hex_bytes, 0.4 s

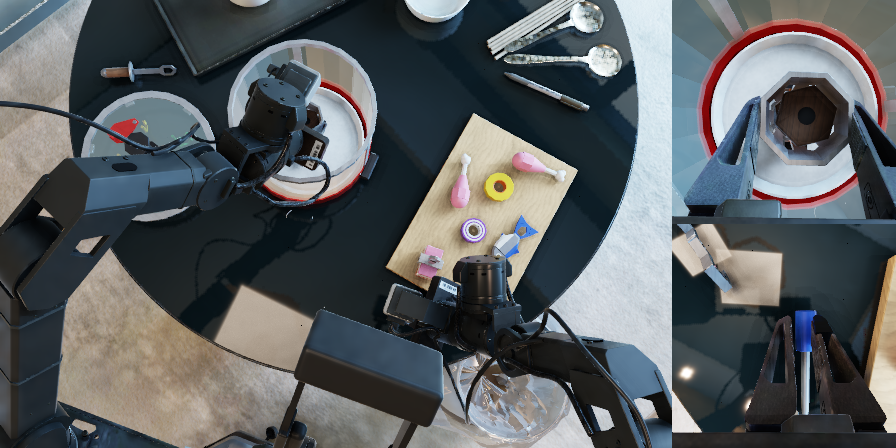R 103 942 22, -54 82 20, 35 0 94, 11. L -43 829 287, 32 75 58, 87 -1 -49, 50. Camera 960, 0 99 16, 100 0 0

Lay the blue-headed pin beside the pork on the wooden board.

7E380B82F8017FE7FEBBD7E580283380A7ED80364A
